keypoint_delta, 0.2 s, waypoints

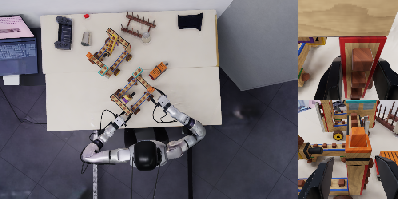R 29 1314 98, -69 27 68, 70 1 71, 53. L -124 1381 -18, 68 26 68, 71 0 -71, 31. Camera 1505, 0 100 5, 100 0 0

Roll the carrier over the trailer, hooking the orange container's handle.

R494500506504500504498499498 L500500500478500522522500478
